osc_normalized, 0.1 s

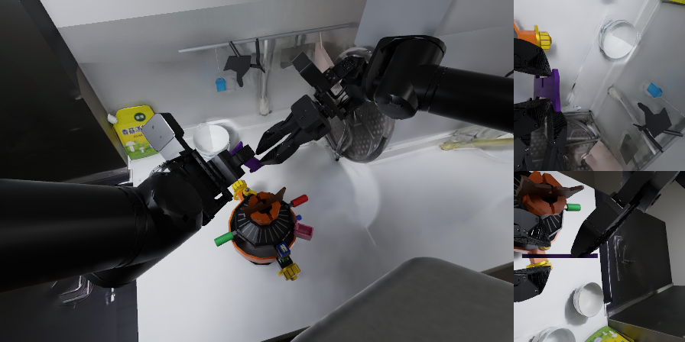R 521 -34 247, -5 78 -62, 100 -1 -10, 25. L 515 16 265, 65 -44 -62, 5 -79 61, 29. Camera 143 81 766, 54 -15 -83, -26 -97 0

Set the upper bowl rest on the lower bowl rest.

[-0.001, 0.015, -0.010, 0.000, 0.000, 0.000, 0.48, 0.000, 0.000, 0.000, 0.000, 0.000, 0.000, 1.00]
